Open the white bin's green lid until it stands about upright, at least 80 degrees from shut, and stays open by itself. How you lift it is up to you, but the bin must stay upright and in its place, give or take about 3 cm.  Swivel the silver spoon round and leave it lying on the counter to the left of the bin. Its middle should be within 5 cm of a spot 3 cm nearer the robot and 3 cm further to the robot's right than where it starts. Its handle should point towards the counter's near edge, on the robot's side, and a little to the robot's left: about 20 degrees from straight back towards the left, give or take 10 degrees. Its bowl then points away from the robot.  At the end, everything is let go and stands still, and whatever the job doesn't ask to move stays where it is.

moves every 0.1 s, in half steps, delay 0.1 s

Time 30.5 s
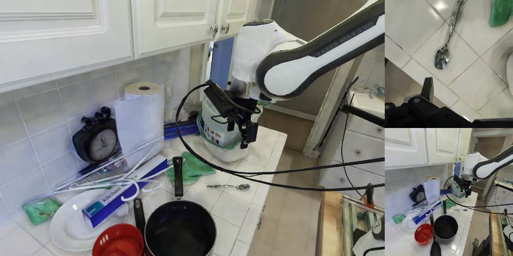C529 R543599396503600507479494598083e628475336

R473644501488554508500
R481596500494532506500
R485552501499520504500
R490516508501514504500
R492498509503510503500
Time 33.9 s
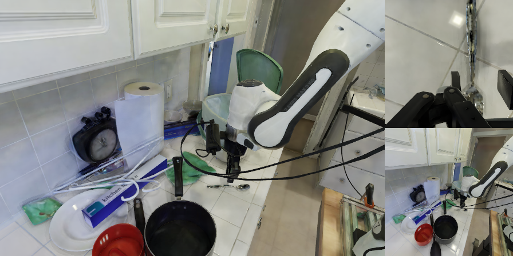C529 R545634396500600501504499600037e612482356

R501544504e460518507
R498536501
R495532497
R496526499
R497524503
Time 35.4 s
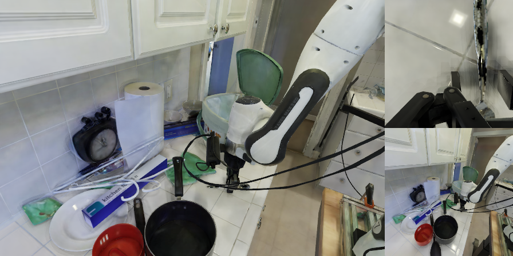C529 R546643395500600501505499600037e603487358

R494504506
R494504506
R494504506
R494504506
R494506506
R497506503
R498504501
hold
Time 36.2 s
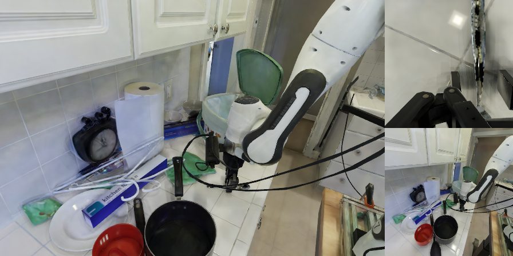C529 R545644396500600501504499600037e603487358

hold
hold
hold
R502500499500500500462
R502500499500500500462
R502500499500500500466
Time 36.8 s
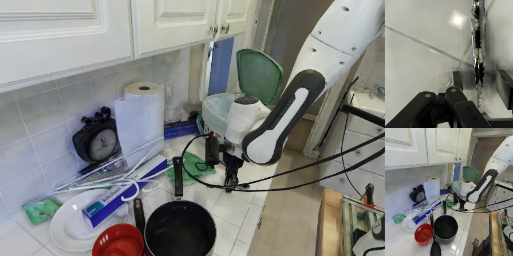C529 R545644396500600501504499600025e602487358

R502500499500500500475
R502500499500500500484
R502500499500500500492
R502500499500500500492
R502500499500500500492
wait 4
R506482498500492500492
R509464497500486500492
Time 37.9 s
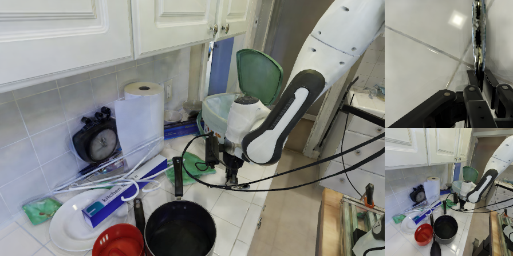C529 R545644396500600501503499600008e603487358

R523452494500472500492
R539442491500460500492
R541450491499432498492
R535462491499408498492
R525474492499390498492
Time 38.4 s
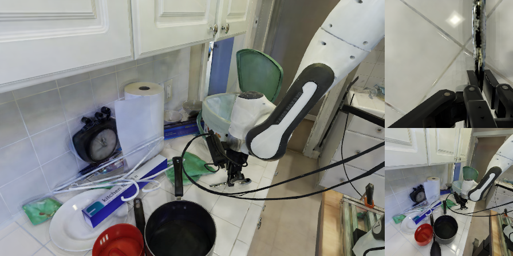C529 R547639396499600501472499596008e607485357

R519482494499382498492
R518486496501378497492
R516486499501376497492
R516486499503376497492
R515486499503376497492
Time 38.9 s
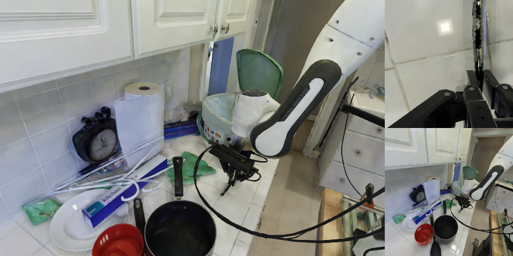C529 R548638395498600500413498550008e610484358

R515488499503376497492
R515488501503376497492
R515490501503376497492
R516490503503376497492
R535494499503396497492
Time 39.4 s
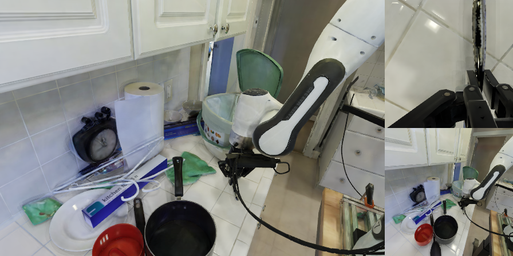C529 R548637395497600499404497473007e612483360

R549498496501418497492
R549498496501446497492
R544504498503460497492e513492489
R534506499506468498492e508494491
R527508498506472500492
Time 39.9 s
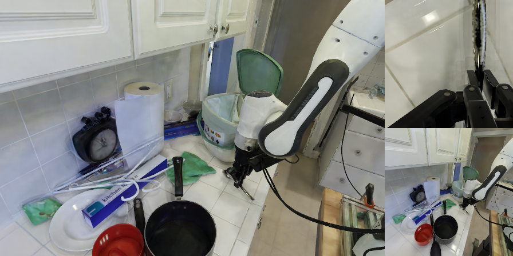C529 R554639395499600497420498440007e614483361

R518504498506480500492
R513506500504488501492
R507510502504492501492
R503514503504496501492
R503514503
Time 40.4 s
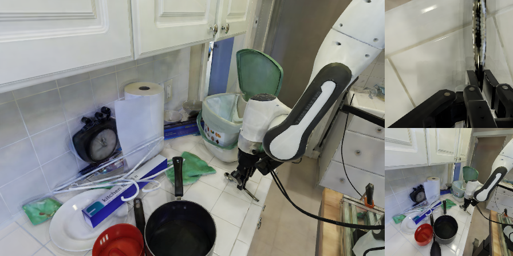C529 R556641394500600498425498434007e614484362

R501514502
R500514500
R498508501
R496504501
R497500503
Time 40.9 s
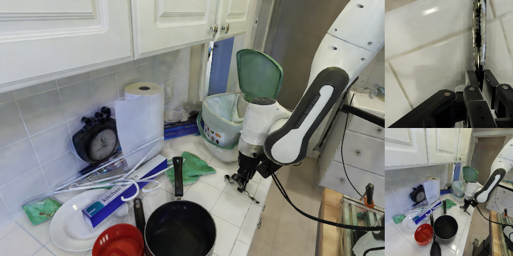C529 R557644394500600498426498433007e613485363

R497500503
R497500503
R497500503
R497500503
R497500503
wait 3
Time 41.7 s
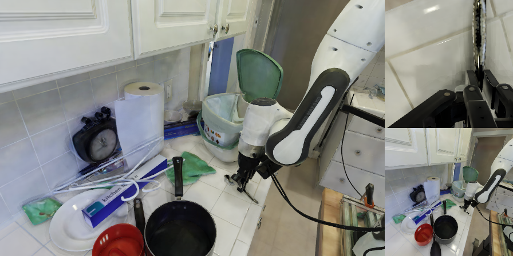C529 R557644394500600499426499433008e612485363

hold
hold
hold
hold
hold
R500500500500498500537
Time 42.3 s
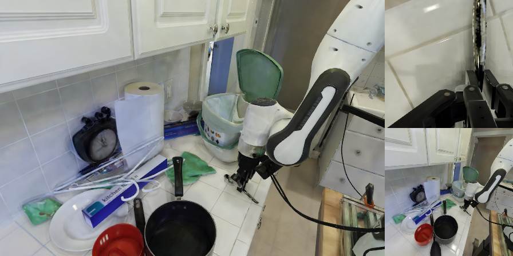C529 R557644394499600499425499434008e612485363

R500498500500498500537
R500498500500498500535
R500496500500498500527
R500492500500498500518
R500488500500498500510
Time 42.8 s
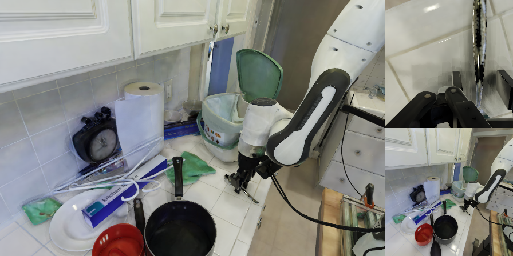C529 R557644394499600500425499434043e613484363

R499448498
R501408497
R510372492
R526350489
R540342481
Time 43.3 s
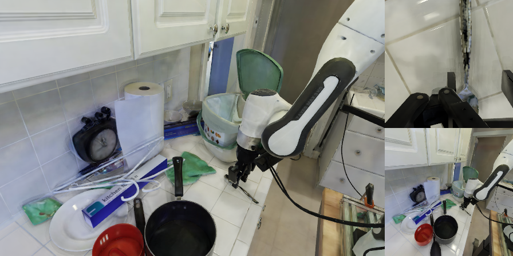C529 R553632395498600499425497434044e618480354

R551346470
R548390472
R541432476
R532472477
R524494477
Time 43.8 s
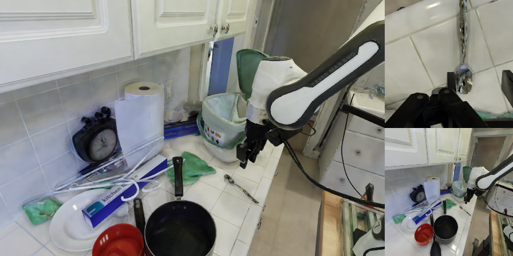C529 R557612394499600502425500434044e628474334

R518500479494498500500
R513500481494498500500
R511498484496496499500
R512498485
R512498485
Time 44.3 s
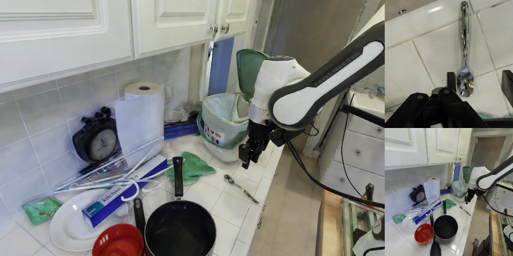C529 R558613393499600501425500434044e629474333

R512498485
R512498485
R510496486
R508494491
R507494496
R506496498
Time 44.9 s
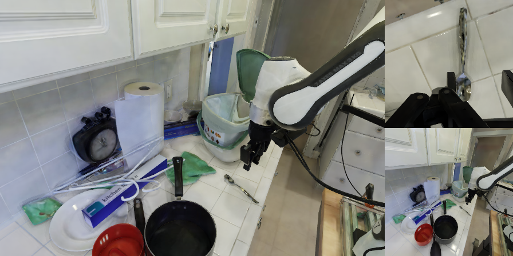C529 R559613391499600499426499433044e629474332

R504498501
R504498501
hold
hold
hold
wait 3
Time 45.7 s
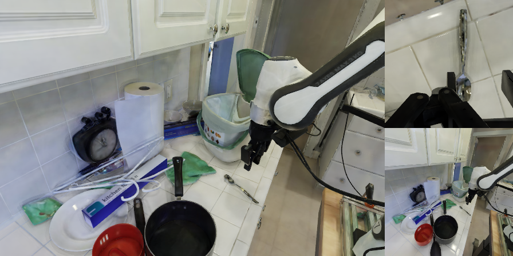C529 R559613391499600499426499433044e629474331

hold
hold
hold
hold
hold
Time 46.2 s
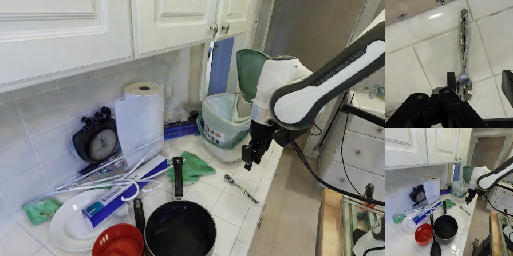C529 R560612391499600500426499433044e629474331

hold
hold
hold
hold
hold
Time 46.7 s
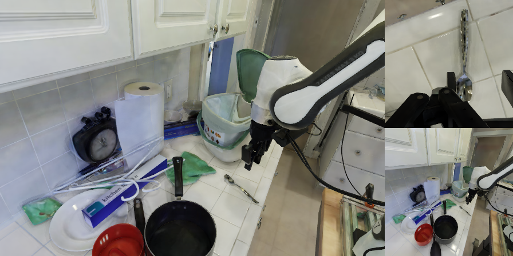C529 R560612391499600500426499433044e629474331

hold
hold
hold
hold
hold
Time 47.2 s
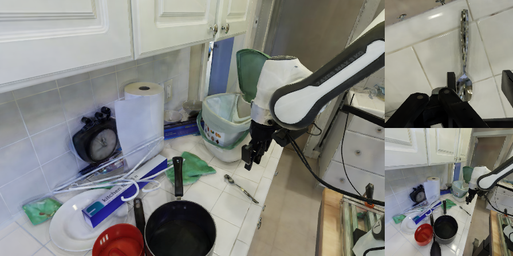C529 R560612391499600500426499433044e629474331

done
